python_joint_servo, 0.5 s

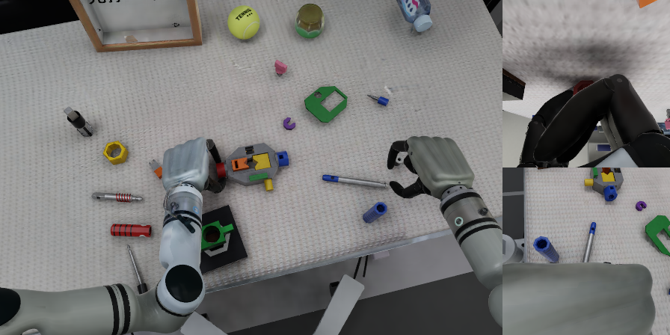R joints 29 -87 0 -120 -42 92 -42, 320 -234 64, 15 57 -81, 99 -15 7, 22, tips -16 98 108, -32 117 133, -29 87 77, -41 86 60, -60 81 54. L joints -51 -109 -19 -88 23 66 44, 410 60 15, 0 -70 -71, 100 -1 0, 28, tips 17 94 112, 42 117 138, 36 84 80, 49 85 63, 64 81 53. Camera 154 62 770, 31 -8 -95, -22 -98 0
right.servo_j([0.505, -1.520, -0.007, -2.096, -0.728, 1.610, -0.734])
right.gripper.move(0.022)
right.move_thumb(-0.016, 0.098, 0.108)
right.move_index(-0.032, 0.117, 0.133)
right.move_middle(-0.029, 0.087, 0.077)
right.move_ring(-0.041, 0.086, 0.060)
right.move_little(-0.060, 0.081, 0.054)
left.servo_j([-0.890, -1.901, -0.340, -1.528, 0.395, 1.153, 0.775])
left.gripper.move(0.028)
left.move_thumb(0.017, 0.094, 0.112)
left.move_index(0.042, 0.117, 0.138)
left.move_middle(0.036, 0.084, 0.080)
left.move_ring(0.049, 0.085, 0.063)
left.move_little(0.064, 0.081, 0.053)

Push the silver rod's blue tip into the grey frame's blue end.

right.servo_j([0.470, -1.571, 0.080, -2.060, -0.623, 1.576, -0.642])
right.gripper.move(0.029)
right.move_thumb(-0.015, 0.098, 0.108)
left.gripper.move(0.000)
left.move_index(0.041, 0.116, 0.138)
